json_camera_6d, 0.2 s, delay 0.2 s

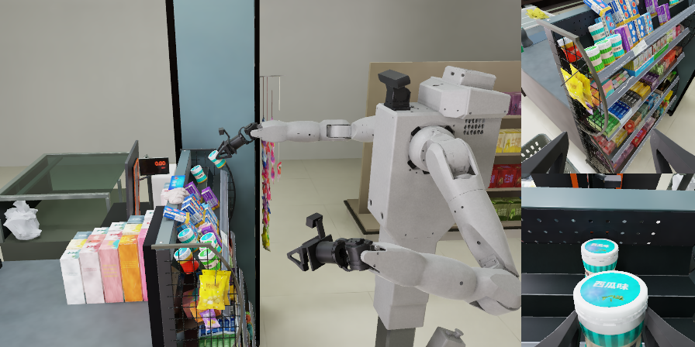R -209 -88 2232, -82 55 14, -9 -37 92, 46. L 106 218 1288, -67 9 74, 71 -25 66, 65. Base. Camera 846, 0 -94 -34
{"right": {"position": [-0.209, -0.088, 2.232], "rotation": [-0.563, -0.747, -0.353, -0.087, -0.371, 0.925], "gripper": 0.046}, "left": {"position": [0.106, 0.218, 1.288], "rotation": [-0.243, -0.965, -0.104, 0.706, -0.249, 0.663], "gripper": 0.065}, "base": [0.000, 0.000, 0.000]}

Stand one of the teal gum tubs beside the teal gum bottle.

{"right": {"position": [-0.254, -0.088, 2.280], "rotation": [-0.571, -0.746, -0.341, -0.098, -0.351, 0.931], "gripper": 0.041}, "left": {"position": [0.106, 0.218, 1.288], "rotation": [-0.243, -0.964, -0.103, 0.705, -0.249, 0.664], "gripper": 0.066}, "base": [0.000, 0.000, -0.003]}
